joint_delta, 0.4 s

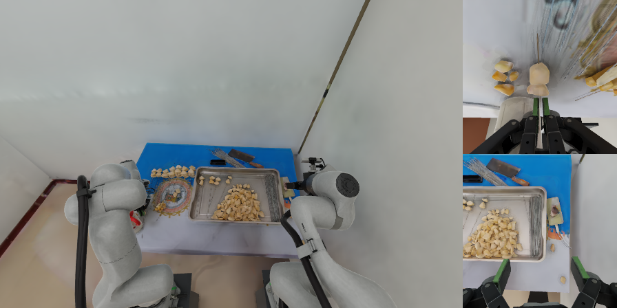R joints -3 -63 -7 -160 -3 127 -5, 354 -364 399, 50 0 -86, -1 -100 -1, 90. L joints 10 28 12 -118 1 114 14, 397 495 34, -52 -10 -85, 18 -98 0, 10. Camera -71 -19 1143, 64 -4 -77, -4 -100 2

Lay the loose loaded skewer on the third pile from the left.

L501507500484499523499501
